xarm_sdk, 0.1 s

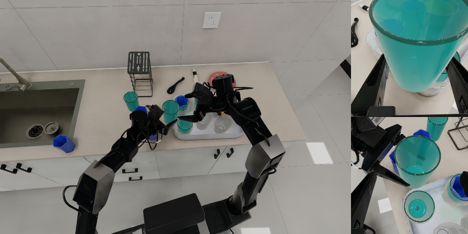R 379 -166 272, 47 75 -46, 85 -53 1, 99. L 408 -114 180, 45 -85 -26, -88 -47 0, 67. Camera -3 -3 869, 49 -16 -85, -28 -96 2
right.set_servo_cartesian([379.0, -166.0, 271.5, 179.4, -62.6, 58.6])
right.set_gripper_position(796)
left.set_servo_cartesian([407.9, -114.2, 179.9, -180.0, -75.0, -62.1])
left.set_gripper_position(535)

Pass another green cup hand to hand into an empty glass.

right.set_servo_cartesian([377.9, -164.0, 271.5, 179.2, -62.6, 59.1])
right.set_gripper_position(802)
left.set_servo_cartesian([404.0, -117.1, 182.3, -180.5, -75.3, -62.2])
left.set_gripper_position(209)
